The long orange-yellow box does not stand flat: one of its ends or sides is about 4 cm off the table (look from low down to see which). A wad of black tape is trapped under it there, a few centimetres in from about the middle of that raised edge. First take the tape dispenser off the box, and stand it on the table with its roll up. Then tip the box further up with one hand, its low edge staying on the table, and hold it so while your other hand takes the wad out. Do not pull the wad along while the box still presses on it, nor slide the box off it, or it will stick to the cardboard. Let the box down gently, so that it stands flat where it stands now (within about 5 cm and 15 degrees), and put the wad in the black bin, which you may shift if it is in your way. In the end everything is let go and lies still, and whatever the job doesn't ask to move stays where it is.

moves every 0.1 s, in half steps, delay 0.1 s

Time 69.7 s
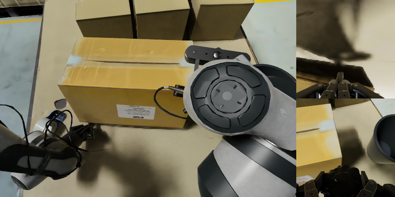C566 R540620307521589541596490472071e613554196 L437709311538561570407523530000e411553246

R603508521494504503490 L497524508494500501500
R585506518 L497520510
R589508520498504502490 L497520510
R593510520500504502490 L497520510494500501500
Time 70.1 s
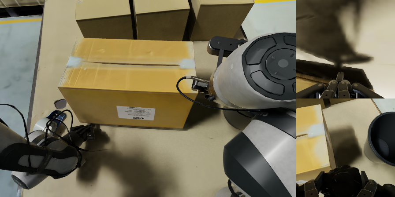C566 R550620310517592536595493471071e617557193 L437710311538562569407523530000e411554247

R604514525498504502490 L497520510494500501500
R585512520 L497518510494500501500
R585514520500502500490 L497518510
R586516522500502500490 L497518510e487512515
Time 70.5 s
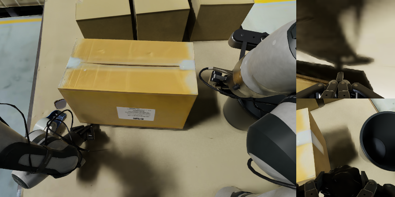C566 R562621314515593532595495469071e619559192 L437710310538563568407523530000e411554248

R598520527500502502490 L497518510494500501500
R578518521 L497516510
R578520523502500502490 L497512510
R580522525502500502490 L499510510
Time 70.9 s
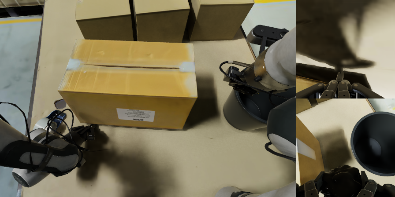C566 R573623317514595528594496467071e620560190 L437712310537564567407523529000e410555249

R592526530502502502490 L499510508496500500500
R572520524 L501508508
R574522525504502500490 L501506506
R576524527504500500490 L502502504
